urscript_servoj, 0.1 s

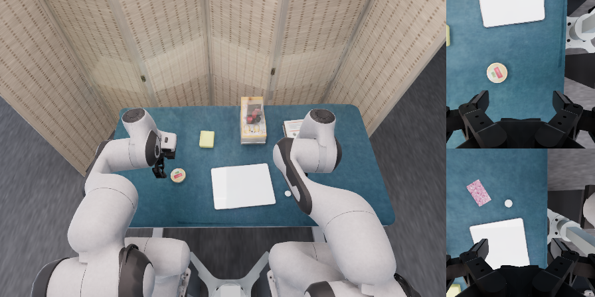R joints 0 -40 0 -154 1 113 46, 326 -246 308, -3 2 -100, -100 2 3, 85. L joints 0 -34 5 -155 -4 121 50, 353 261 279, 1 -10 -100, -100 -1 0, 85. Camera -151 2 1240, 52 3 -85, 3 -100 -1
servoj([-0.0025, -0.6929, 0.0018, -2.6879, 0.0175, 1.9665, 0.7994]) # right
rq_move(0) # right
servoj([0.0030, -0.5899, 0.0828, -2.7006, -0.0633, 2.1113, 0.8780]) # left
rq_move(0) # left

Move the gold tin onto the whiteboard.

servoj([-0.0491, -0.3993, 0.2098, -2.7002, -0.2113, 2.2734, 1.0560]) # left
